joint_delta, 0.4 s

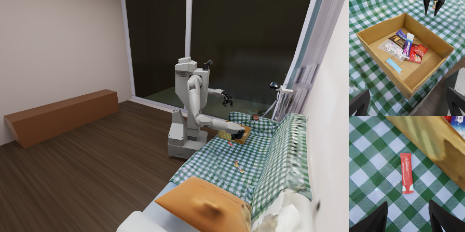R joints -19 -41 32 76 14 21 83, 511 -275 118, -20 50 -84, 88 47 6, 49. L joints -16 48 -3 -122 24 34 47, 427 193 322, 33 -75 -57, -88 -46 9, 89. Torso joints -508. Base. Camera 317 -1975 1154, -26 86 -43, 96 29 0

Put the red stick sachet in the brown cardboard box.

R447527561404461544509502 B500500501
